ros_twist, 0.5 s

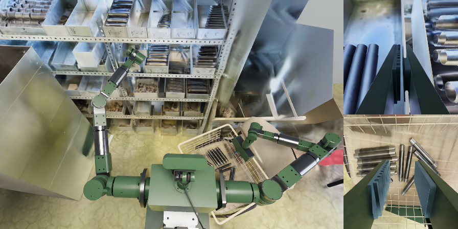R 308 -391 219, 1 0 -100, -89 -46 -1, 27. L 872 305 582, 73 1 -68, 2 -100 0, 3. Camera -177 33 1463, 54 3 -84, 4 -100 -1

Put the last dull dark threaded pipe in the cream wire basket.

right_twist: {linear: {x: 0.000, y: 0.000, z: 0.000}, angular: {x: 0.00, y: 0.00, z: 0.00}}
right_gripper: {position: 0.027}
left_twist: {linear: {x: -0.001, y: -0.002, z: -0.003}, angular: {x: 0.00, y: 0.01, z: 0.00}}
left_gripper: {position: 0.000}
